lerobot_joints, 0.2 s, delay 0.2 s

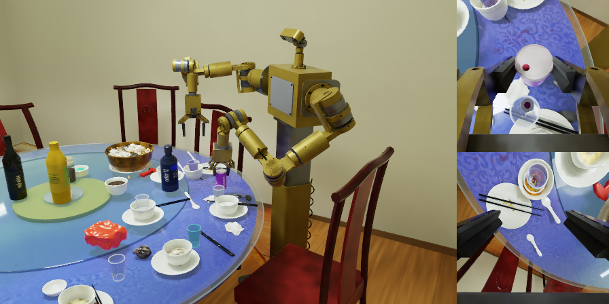R joints -7 62 33 -82 78 119 -11, 407 -256 211, 0 0 -100, 97 -25 0, 89. L joints 32 80 -45 -87 -71 92 31, 364 60 120, -15 -56 -81, -97 26 0, 50. Camera 931 1744 877, -32 -88 -34, -94 34 0
{"right_j1.pos": -7.2, "right_j2.pos": 62.3, "right_j3.pos": 33.1, "right_j4.pos": -82.3, "right_j5.pos": 78.0, "right_j6.pos": 119.4, "right_j7.pos": -10.6, "right_grip.pos": 98, "left_j1.pos": 31.9, "left_j2.pos": 79.7, "left_j3.pos": -44.9, "left_j4.pos": -87.4, "left_j5.pos": -70.8, "left_j6.pos": 91.9, "left_j7.pos": 30.6, "left_grip.pos": 55}

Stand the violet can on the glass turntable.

{"right_j1.pos": -7.2, "right_j2.pos": 62.3, "right_j3.pos": 33.1, "right_j4.pos": -82.3, "right_j5.pos": 78.0, "right_j6.pos": 119.4, "right_j7.pos": -10.6, "right_grip.pos": 100, "left_j1.pos": 28.7, "left_j2.pos": 80.9, "left_j3.pos": -45.4, "left_j4.pos": -86.4, "left_j5.pos": -72.1, "left_j6.pos": 93.2, "left_j7.pos": 29.0, "left_grip.pos": 46}
